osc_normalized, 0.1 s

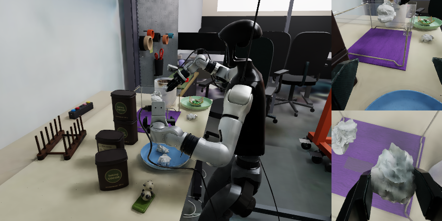R 370 -233 153, 69 28 -66, 37 -93 -1, 43. L 286 108 140, 33 -93 -16, -94 -33 0, 85. Camera -10 859 506, 31 -87 -38, -94 -34 0

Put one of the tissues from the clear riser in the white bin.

[0.011, -0.022, 0.082, -0.001, -0.008, -0.016, 1.00, 0.000, 0.000, 0.000, 0.000, 0.000, 0.000, -0.98]
